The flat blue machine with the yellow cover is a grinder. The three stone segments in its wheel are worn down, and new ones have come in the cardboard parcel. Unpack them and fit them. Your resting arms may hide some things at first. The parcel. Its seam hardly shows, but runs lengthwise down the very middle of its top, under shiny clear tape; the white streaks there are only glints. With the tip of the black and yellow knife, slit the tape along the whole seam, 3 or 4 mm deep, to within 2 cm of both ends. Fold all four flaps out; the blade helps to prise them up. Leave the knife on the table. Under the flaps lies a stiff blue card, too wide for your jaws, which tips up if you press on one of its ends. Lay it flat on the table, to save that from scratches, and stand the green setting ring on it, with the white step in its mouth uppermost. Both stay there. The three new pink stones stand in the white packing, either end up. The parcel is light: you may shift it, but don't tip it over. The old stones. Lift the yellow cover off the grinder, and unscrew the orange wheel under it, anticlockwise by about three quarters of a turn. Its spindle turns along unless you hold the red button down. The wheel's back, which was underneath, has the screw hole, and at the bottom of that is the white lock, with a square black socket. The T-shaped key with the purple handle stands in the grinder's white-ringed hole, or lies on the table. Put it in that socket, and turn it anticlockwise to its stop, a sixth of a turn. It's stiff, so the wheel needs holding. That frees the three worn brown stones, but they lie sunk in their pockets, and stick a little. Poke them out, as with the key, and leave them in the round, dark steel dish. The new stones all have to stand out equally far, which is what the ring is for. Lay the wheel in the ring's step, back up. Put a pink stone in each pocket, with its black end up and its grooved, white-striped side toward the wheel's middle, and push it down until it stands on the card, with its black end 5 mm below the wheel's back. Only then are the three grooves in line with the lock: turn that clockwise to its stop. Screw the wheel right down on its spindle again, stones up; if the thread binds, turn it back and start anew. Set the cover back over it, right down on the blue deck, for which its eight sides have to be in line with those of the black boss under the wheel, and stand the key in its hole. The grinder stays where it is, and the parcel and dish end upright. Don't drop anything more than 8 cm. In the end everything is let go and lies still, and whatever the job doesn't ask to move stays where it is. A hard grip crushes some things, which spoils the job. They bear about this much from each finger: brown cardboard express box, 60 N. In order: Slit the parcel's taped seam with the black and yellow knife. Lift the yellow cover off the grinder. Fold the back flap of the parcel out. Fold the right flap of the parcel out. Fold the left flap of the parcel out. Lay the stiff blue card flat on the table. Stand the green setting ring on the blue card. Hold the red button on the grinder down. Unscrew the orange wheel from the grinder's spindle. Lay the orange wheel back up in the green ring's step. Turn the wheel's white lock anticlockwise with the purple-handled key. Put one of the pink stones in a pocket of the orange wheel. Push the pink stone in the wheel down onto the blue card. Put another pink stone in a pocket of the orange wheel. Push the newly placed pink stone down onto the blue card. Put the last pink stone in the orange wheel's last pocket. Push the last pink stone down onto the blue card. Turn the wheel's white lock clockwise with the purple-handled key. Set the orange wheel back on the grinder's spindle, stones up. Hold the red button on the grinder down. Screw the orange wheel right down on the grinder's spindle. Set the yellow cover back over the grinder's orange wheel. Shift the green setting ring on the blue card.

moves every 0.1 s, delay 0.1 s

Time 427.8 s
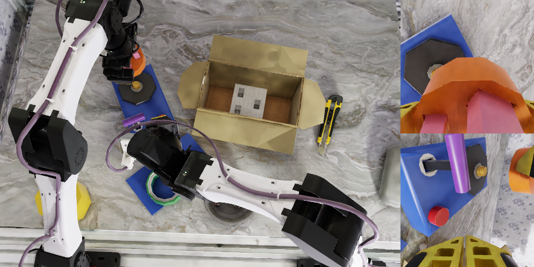C570 R474705334473555579491417555000 L454700371502598521504479598078

R505516511505503496500 L506524473482499499490
R506517512504503496500 L506524474482499499490
R507517513503504497500 L505521473482500500490
R508516512502504497500 L505517474483500500490
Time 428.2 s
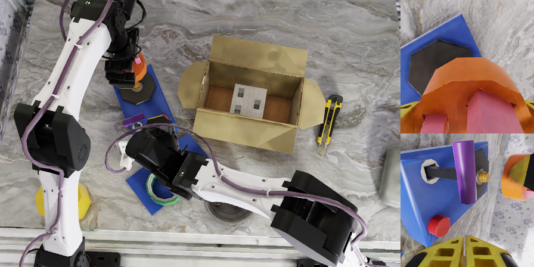C570 R472708336472553580488416552000 L454705370501599515503485599078

R509516513502504497500 L506516476484500500490
R509513512502504497500 L506516477485500499490
R508513511502504497500 L506516478485500499490
R508511509501504497500 L506515477485500499490
